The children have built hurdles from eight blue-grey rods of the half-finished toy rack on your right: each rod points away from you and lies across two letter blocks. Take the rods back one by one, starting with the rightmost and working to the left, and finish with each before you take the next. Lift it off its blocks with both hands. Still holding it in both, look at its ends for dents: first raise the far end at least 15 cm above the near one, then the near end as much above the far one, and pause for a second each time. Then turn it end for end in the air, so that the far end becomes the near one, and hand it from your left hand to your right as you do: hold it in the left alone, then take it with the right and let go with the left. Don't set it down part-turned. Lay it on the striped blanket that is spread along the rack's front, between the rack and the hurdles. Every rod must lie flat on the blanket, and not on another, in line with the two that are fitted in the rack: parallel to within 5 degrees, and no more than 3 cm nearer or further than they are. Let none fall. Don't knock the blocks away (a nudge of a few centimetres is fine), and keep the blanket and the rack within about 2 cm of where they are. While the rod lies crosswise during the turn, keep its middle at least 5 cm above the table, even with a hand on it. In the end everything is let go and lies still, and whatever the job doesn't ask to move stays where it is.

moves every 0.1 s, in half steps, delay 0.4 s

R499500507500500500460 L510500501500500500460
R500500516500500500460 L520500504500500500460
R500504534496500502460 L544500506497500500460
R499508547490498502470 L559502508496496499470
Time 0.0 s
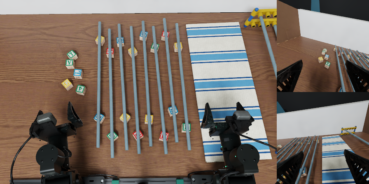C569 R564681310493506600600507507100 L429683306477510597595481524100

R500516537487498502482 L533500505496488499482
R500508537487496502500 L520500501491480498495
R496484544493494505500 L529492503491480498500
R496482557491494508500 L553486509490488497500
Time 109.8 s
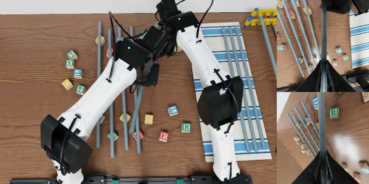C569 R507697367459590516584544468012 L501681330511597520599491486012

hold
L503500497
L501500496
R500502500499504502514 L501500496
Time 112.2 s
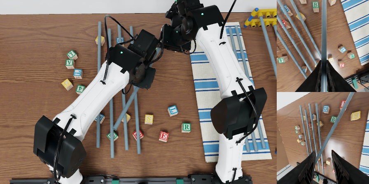C569 R519680360458588521591541510039 L499686332519595524590493458012

R538486462528454489500 L491496508519556487490
R535492462528454489500 L494494510519558484490
R532494462528456489500 L498494509519558484490
R530498462528456489500 L504494511518560482490
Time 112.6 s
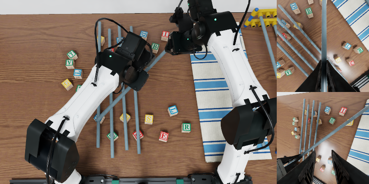C569 R525677356458587524588533535039 L495689334527593526576496435012

R528498461528454489500 L505498512517560483490
R524502463529454491500 L508504515514560483490
R521506463529454491500 L510514519511560483490
R517510462529452491500 L513510524511560483490
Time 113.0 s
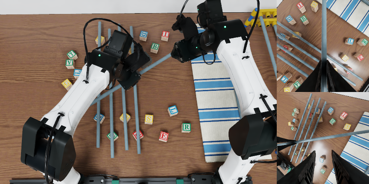C569 R529677352457586526579523556039 L493691337538589525557499418012

R514512462528452489500 L517496530513560482490
R509514465530452489500 L518486534516558482490
R505518467530450489500 L521484537516558482490
R500520469530450489500 L521486534514554483490
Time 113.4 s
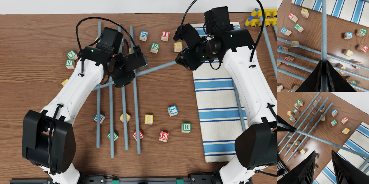C569 R532678348454584528565510575039 L492695339547587515532499405012

R498524469528452489500 L521488534516552485490
R492528472528452489500 L521488531515546486490
R488530474528452489500 L519488530513542485490
R481534479521464491500 L515488523510528485490
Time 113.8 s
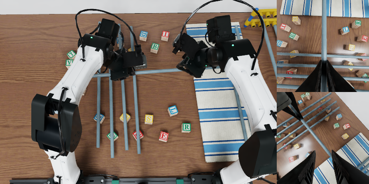C569 R532681345452583529545495589039 L493696344553585503505501400012

R476536482512476495500 L511488518509516487490
R473534482504486498500 L509486511505506488490
R479534482500492500500 L508486509502502489490
R486536483 L508488506499500489490
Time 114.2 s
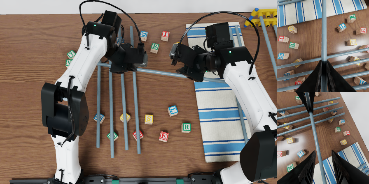C569 R531686344450581531526480595039 L494696347554584495483505402012

R489538482494498498500 L508488506499500489490
R490538484493498499500 L506490505499500492490
R492540485491500498500 L505494504498500493490
R493544486490502497500
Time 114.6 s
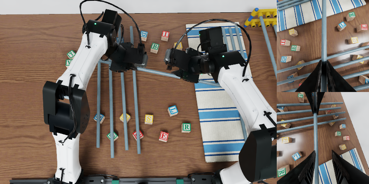C569 R526688345448579532520475595039 L495696348555583495480508402012

R493546486490502497500
R499544486490502497500
R503540484490504497500
R506536484490504497500
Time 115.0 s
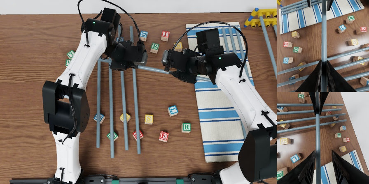C569 R524689345447579532518474595039 L496694349559581495480509402012

R506532484490504497500
R505532485490504497500
R505532485490504497500
R503526487493502496500
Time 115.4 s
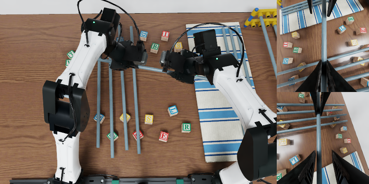C569 R523690345447579532518474595039 L496694349559581495480508402012

R504516493
R503508497
hold
hold
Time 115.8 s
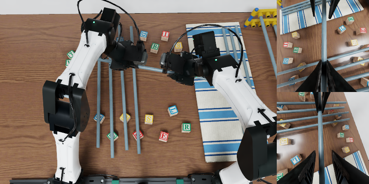C569 R524694343448580530519477595039 L496694349559581495480508402012

hold
hold
hold
R500500500500500500460
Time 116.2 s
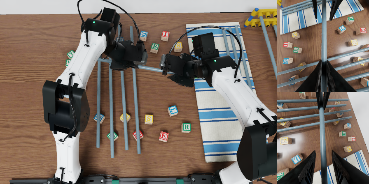C569 R524694343449581529519477596039 L496694349559581495480508402012

R500500500500500500460
R500500500500500500486
R500500500500500500489
R500500500500500500489
R500500500500500500489
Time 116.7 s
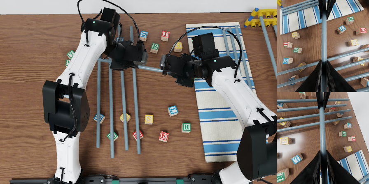C569 R524695343449581529519477596012 L496694349559581495480508402012

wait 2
L500502500500498503514
L500502500500498503513
L498502499499500502510
hold
R497496500
R499496502
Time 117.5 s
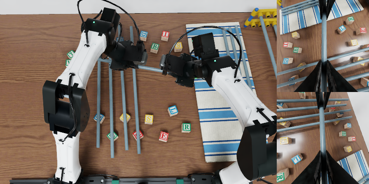C569 R524695343449581529519478596012 L496694349559581495480508402023

R497496500 L494492500500500500516
R499496502 L487482500500500500516
R500496500 L476462498500492500508
R503496500500502503490 L464446499501486498500
R517496499500510503490 L461434490500472497500
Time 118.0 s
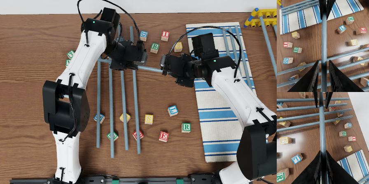C569 R524695343449581529519478596012 L495694348559581494480508402031

R532496496499518504490 L461416485504460495500
R549492492496528505490 L465412467502452494500
R562480495499536507490 L467426459497448495500
R572470499502542507490 L472452453490446494500
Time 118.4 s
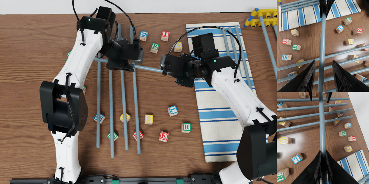C569 R524695343449581529519478596012 L491692348558581495486504401039

R576472497502544507490 L475472449487444494500
R580478495499548507490 L480486446487442494500
R585480493499550507490 L483490443487440494500
R590480493498552509490 L488498443487442494500
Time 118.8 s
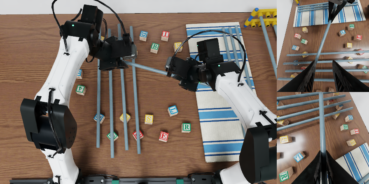C569 R532697341452581533534482593012 L486680345560579512509508401039

R590480493499554507490 L493506444485442493500
R592480494499554507490 L503518444485444493500
R592482491499554507490 L508524444485444493500
R594488491499554507490 L510532448487442494492
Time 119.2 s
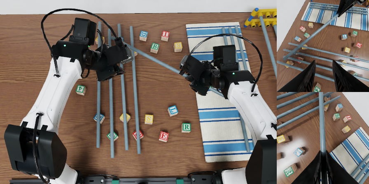C569 R544697339458581541555487582012 L482679338557578527537505407039

R593496490499556507490 L509536452487442494492
R591508489498554509490 L508542457488440495495
R591518489496554507490 L505548460488438495500
R587528488498552506490 L507552464488438495500
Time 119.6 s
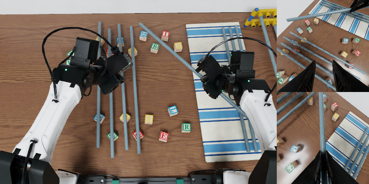C569 R558697338468581549576491564012 L484682331551577538560500420036

R584534488498550506490 L505552470490436497500
R560522488497536503490 L497536479494452498500
R557528488497534503490 L496536483495450496500
R560542491497534503490 L500540484498448496500
